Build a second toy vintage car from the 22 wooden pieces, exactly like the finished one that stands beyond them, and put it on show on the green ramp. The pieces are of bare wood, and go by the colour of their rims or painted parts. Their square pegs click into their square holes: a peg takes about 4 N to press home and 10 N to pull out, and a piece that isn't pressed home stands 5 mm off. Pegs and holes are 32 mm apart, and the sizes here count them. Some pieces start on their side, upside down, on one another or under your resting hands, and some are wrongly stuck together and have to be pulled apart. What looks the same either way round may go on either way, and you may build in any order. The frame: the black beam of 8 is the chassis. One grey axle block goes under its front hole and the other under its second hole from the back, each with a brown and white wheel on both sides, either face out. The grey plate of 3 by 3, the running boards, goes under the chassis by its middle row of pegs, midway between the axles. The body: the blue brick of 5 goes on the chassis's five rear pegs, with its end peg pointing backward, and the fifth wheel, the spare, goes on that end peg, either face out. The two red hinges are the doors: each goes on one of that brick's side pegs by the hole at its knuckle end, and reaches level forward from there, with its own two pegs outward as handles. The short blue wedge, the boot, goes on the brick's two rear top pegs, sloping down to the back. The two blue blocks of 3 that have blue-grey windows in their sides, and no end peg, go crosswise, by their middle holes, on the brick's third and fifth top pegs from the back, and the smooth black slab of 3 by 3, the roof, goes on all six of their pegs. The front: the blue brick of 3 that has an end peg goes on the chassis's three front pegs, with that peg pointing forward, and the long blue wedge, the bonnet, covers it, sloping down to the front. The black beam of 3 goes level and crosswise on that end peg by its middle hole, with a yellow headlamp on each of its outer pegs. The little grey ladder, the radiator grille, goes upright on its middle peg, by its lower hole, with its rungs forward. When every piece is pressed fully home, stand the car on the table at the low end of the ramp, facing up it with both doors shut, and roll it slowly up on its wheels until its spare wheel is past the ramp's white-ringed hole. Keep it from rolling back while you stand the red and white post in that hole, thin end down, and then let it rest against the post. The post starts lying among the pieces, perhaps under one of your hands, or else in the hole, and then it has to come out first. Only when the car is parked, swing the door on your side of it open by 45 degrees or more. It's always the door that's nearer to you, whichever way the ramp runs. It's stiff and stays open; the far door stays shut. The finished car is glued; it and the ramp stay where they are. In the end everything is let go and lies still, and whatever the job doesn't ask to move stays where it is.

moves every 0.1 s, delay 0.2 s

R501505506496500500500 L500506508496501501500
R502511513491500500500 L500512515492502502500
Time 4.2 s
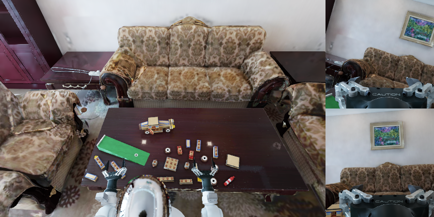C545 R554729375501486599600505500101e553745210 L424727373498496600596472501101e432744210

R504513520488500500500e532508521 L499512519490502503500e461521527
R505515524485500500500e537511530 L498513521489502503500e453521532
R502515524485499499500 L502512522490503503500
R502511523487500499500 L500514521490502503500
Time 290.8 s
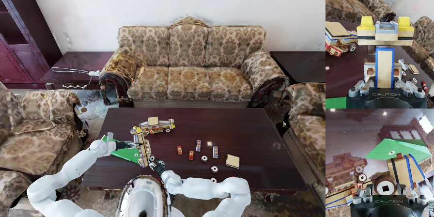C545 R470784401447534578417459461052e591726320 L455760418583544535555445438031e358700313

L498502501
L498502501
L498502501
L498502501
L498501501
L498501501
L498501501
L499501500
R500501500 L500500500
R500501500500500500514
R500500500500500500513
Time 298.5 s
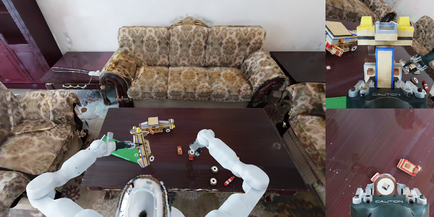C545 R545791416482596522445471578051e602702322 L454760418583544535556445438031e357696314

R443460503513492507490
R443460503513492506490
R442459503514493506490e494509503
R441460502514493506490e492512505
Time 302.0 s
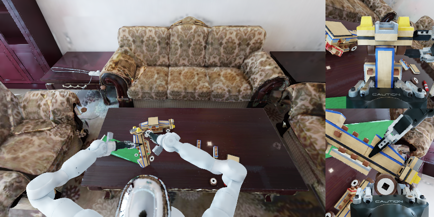C545 R463744426444555562445419521051e583711336 L454760418583544535556445438031e357696314

R499501501
hold
hold
hold
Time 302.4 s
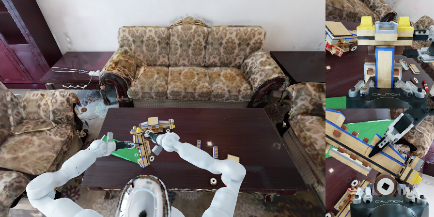C545 R462745427444555562445419521051e582711336 L454760418583544535556445438031e358696314

R499501500 L502498499500501499490
R498502501 L504497498
R498503501 L505497498
R499504501 L506496498500502499490
R498504501 L506495497
R498504501 L506495498
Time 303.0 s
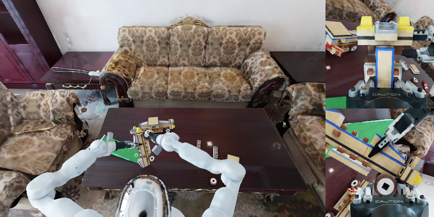C545 R462745427444555562445419521051e582711336 L455760418583544535555445438031e358696314

R498503500 L506496497
R499503499 L506496497
R499503499 L506495497
R499503499 L506495497
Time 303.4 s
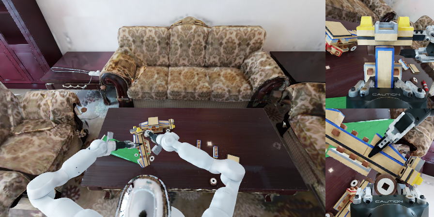C545 R462745428444555562445419521051e582712336 L454760418583544535555445438031e358696314

R499503499 L506495497
R499503499 L506495497
R499503499 L506495497
R499503499 L506495497
R499502499 L504497498
R499501499 L502499499500501499490
L502499499
R500501499 L501500499500500500490
R501500498 L499501500
R501499498 L498501500500499501490
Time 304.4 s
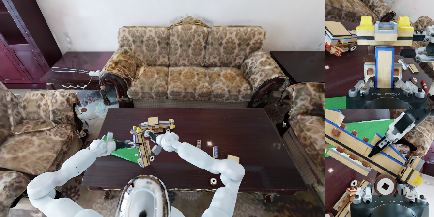C545 R462745428444555562445419521051e582712336 L454760418583544534555445437031e358696315

R501499499 L497502501
L497502501
L497501501
L498501501
L498501501
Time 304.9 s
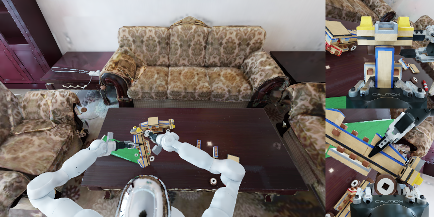C545 R462745428444555562445419522051e582712336 L455760418583544534555445438031e358696314

L498501501
L497501501
L498501501
L498501501
L498501501
L498501501
L498501501
L499500501
R500501500 L501499500500501500490
R500501500500499500514
R500500500500499500509
R500500501500500501506
L504498498
L504498498
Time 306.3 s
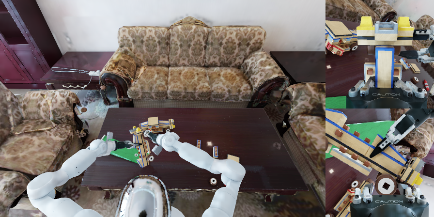C545 R462745427443555561445420521059e582711336 L453761418582545535556445438031e358696315

L503498499
R507494493 L502499499
R514488485
R523489481499501498510
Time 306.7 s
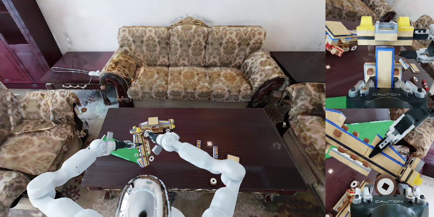C545 R462745427443555561445419521059e583711336 L454760418583545534555445437031e358696315

R529495480498501497510
R542509482495502494507 L505503500496496497490
R553522483492503491500 L509507501492492493490
R557527484492504490500 L515513500486488489490
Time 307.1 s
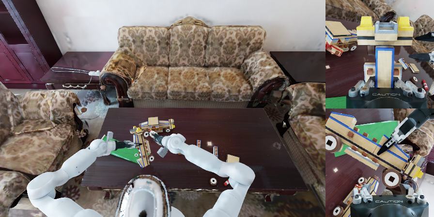C545 R474743420446559561443422525068e592709330 L454760418583544535556444439031e358696315

R557528483492504490500e522498476 L518517502481484487490e504510503
R557529482491504490500e520500476 L522517502480483485490
R558529483491505490500 L523519501480483484490
R558528484492505490500 L523521499479484483490
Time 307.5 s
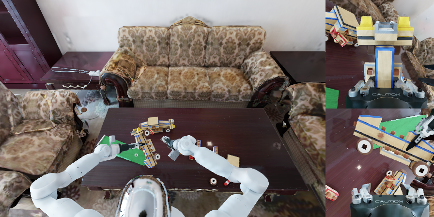C545 R498754413460573556434435537068e602706321 L460765420582538543554423465031e359700315

R558529483491504490500 L523517501480484482490
R558531482491504490500 L522516502481484481490
R559530484491505490500 L522518501481484481490
R560531483491505490500e510501481 L521517501482486482490e511533496
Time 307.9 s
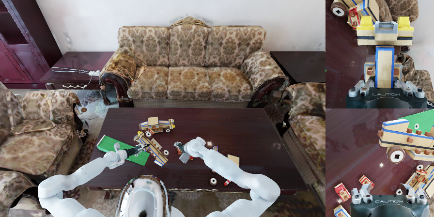C545 R522766407474584548428450549068e609703312 L469773421579532553535406504031e362708316

R560530484491505490500e508502482 L520514501484489483490e512536492
R560531483491505490500 L514508502489491488490
R560529484492505489500 L508505503493493492490
R561531483492505489500 L505501500497497496490
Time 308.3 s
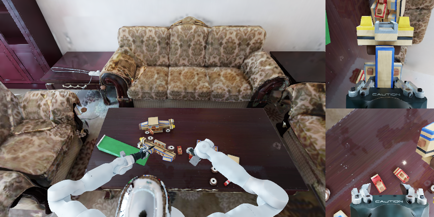C545 R547778400490592538426468559068e613702304 L477780421575527561508406533031e367720315

R560531483491505490500 L503500498e504517488
R560530483491506490500 Le503519485
R558528484492505490500 L501498500
R545525488494504492500 L502496501
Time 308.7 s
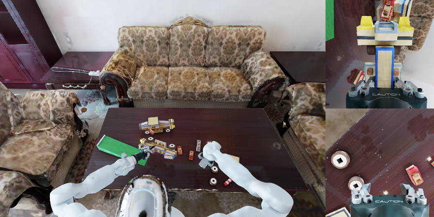C545 R571790393507596527427486567068e615701300 L478781422573527563502407537031e368725313

R533522491495503494500 L502498499
R517521496497501497500 Le504516488
R508521501 Le505519486
R502513501
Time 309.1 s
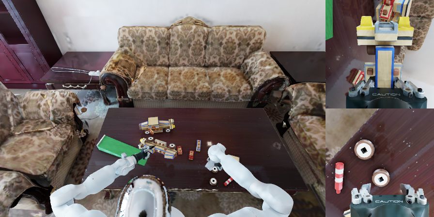C545 R588799389518597519430499571068e615702299 L478781422573526563502407537031e369727312

R501505499 L499497502
hold
L499502500
hold
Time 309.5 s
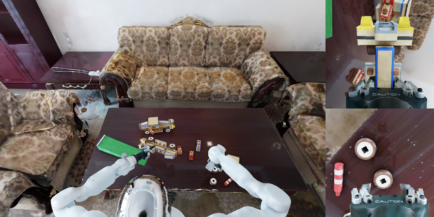C545 R589803390518597518430500571068e614703300 L479780422573526563501407537031e370730309

hold
hold
hold
hold
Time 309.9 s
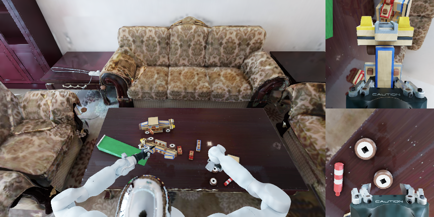C545 R589803390518597518430500571068e614703300 L479781422573526563501407537031e370731309

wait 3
R503508500499502500500
R505515500499504500500
R504512499499503500500
R504510500
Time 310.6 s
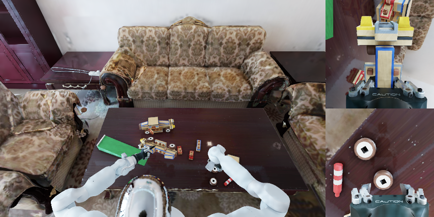C545 R590806390519597518431500572068e614704301 L479781422573526563501407537031e370731309

R503510502500502500500
R503511500
R502508501
R503507501
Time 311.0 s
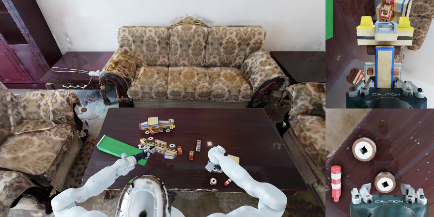C545 R591810390519597516433501574068e613706302 L479781422573526563501407537031e370731309

R502507501
R502507500
R502507501
R502504501
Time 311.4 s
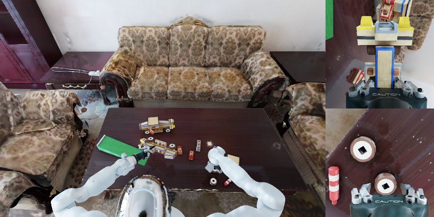C545 R592813390519597516433501575068e612707303 L479781422573526563501407537031e370731309

R501502500500500500460
R500500500500500500460
R500500500500500500460
R500500500500500500460
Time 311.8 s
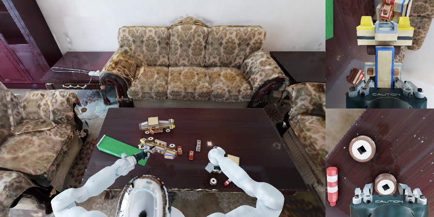C545 R592815391519597516433500574055e612708303 L479781422573526563501407537031e370731309

R500500500500500500460
R500500500500500500460
hold
hold
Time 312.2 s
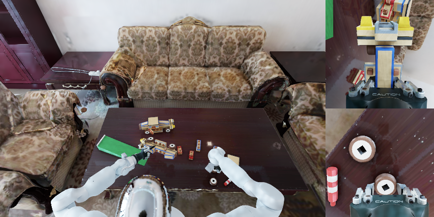C545 R592815391519597516433500574051e612707302 L479781422573526563501407537031e370731309

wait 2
R496490500501501502490
R492481500502502505490
R474472503507506515490
R458468505511509523490
R452466504513510527490
R449467503513510528490
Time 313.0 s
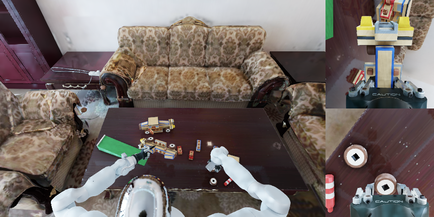C545 R584807391504597522439485578051e615704297 L479781422573526563501407537031e370731309

R450467502512510528490
R449467501510509529490
R450467500508507530490
R450467500507506531490
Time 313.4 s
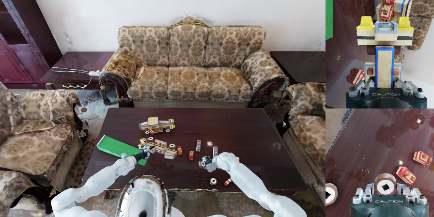C545 R562793393469586541466450580051e620699285 L479781422573526563501407537031e370731309

R451468501505506531490e500507487
R451469501504505531490e498513492
R456473501504504528490
R462478500503503524490
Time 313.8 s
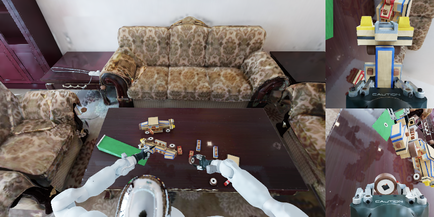C545 R541778394439559553502434575051e621699279 L479781422573526563501407537031e370731309

R472486503501502515490
R479495505500501507490
R484498509501501503490
R486501509
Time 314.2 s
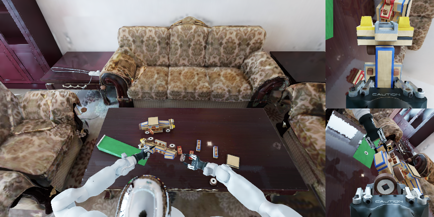C545 R526771395427538557524436573051e619705279 L479781422573526563501407537031e370731309

R493500506
R498498503
R501499502
R501499501
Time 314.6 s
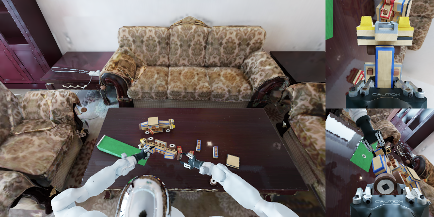C545 R521771397426536557525436572051e618708282 L479781422573526563501407537031e370731309

R501499501
R501498501
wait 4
R497501501
R495502502
R494502501
R495503500
R497503499
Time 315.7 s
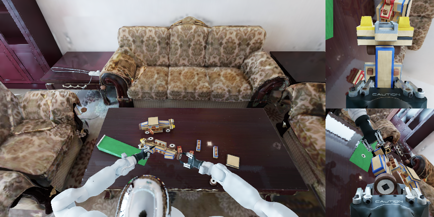C545 R521771397427536558525436572051e618709282 L479781422573526563501407537031e370731309

R498502499
hold
R500502499
hold
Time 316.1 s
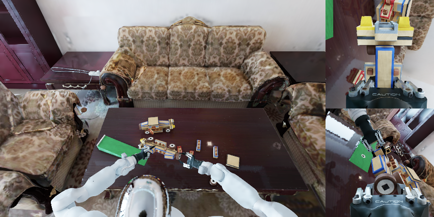C545 R520771398427536558525435572051e617710283 L479781422573526563501407537031e370731309

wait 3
R499500500
R498501500
R498501500
R498501501
R498501502
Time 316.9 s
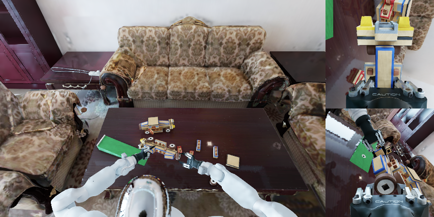C545 R519772398426536558525436572051e617710283 L479781422573526563501407537031e370731309

R498501502
R498500502
R497500502
R498500502
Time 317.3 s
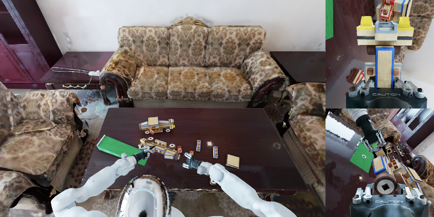C545 R518772398426536558525436572051e617711283 L479781422573526563501407537031e370731309

hold
hold
hold
R498499500 L502499498500501499490
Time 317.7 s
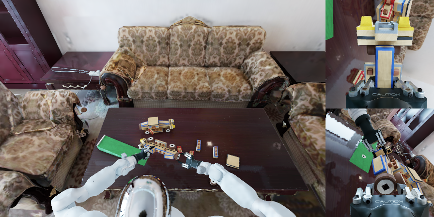C545 R518773398427536558526436572051e617711284 L479781422573526563501407537031e370731309

R497498500500499500490 L504498497
R497499501 L505498497
R496499501 L505498496500501499490e505513491
R496499501 L506498495e507516489
R496498500 L508497495500502498490
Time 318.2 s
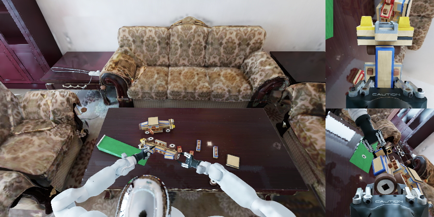C545 R517773399426536557525436572051e616712284 L479781422573526563501407537031e370732308

R495498501 L509496495500503499490
R495498501 L509497494
R497498501 L508497495e505509495
R497498500 L508497495e505509494
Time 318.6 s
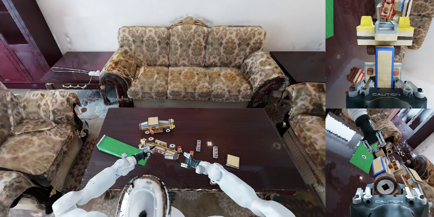C545 R516773399426536557525436572051e616712285 L479781422574526563501407537031e372735306

R497498500 L508497495
R497498500 L508498494
R497499499 L508498494
R497499499 L509498494
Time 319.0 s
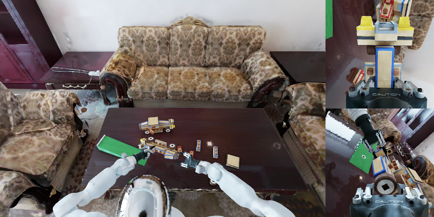C545 R516773399426536557525436572051e616712285 L479780422573526563501407537031e372737304

R497499499 L509498494
R497499499 L508498494
R497498499501499501490 L509498493
R496498499 L510498493500503498490
R496499500 L511498492500503498490
R495499500 L511498492500503498490e507511493
R495498499 L511497492e507511494
R496498499 L511497493
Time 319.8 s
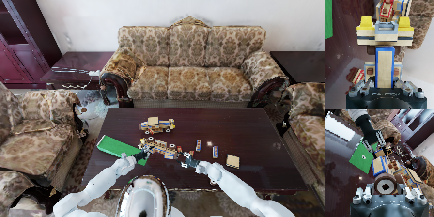C545 R516773399426535557525435572051e616712285 L479780422574525563501407536031e373737304

R496498499 L512497492
R496498499 L512497492
R496498499 L512497492
R496498499 L512497492
R496498499 L512497492
R496498499 L512497492
R498499499 L509498494500502499490
R499499499 L506499496500501500490
L506499496
R500499499 L505499496e506509494
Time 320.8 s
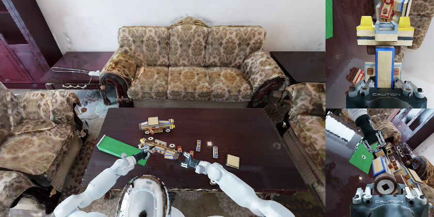C545 R516773399426535557525435572051e616712285 L479780422574525563501407536031e374740302

R500500499499500500490 L503500497499500500490e507511492
R501500500 L502500499
R502499500 L500500500
R502499500 L499500501500500500490
